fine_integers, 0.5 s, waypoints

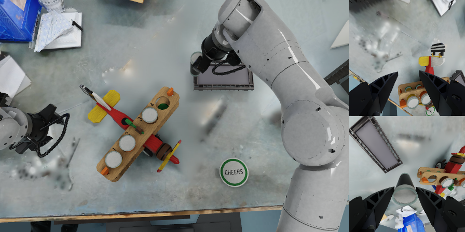R 580 -94 260, 14 29 -95, -83 55 5, 52. L 380 339 237, 24 -11 -96, 74 -62 26, 59. Camera 120 6 1026, 34 -2 -94, -5 -100 0
58049,-9404,25991,-13441,25301,2823,5166,38044,33939,23710,26480,12429,2501,5939

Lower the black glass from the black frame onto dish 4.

48452,3462,31589,-19150,22548,2840,1089,38053,33922,23727,26509,12305,2464,5966
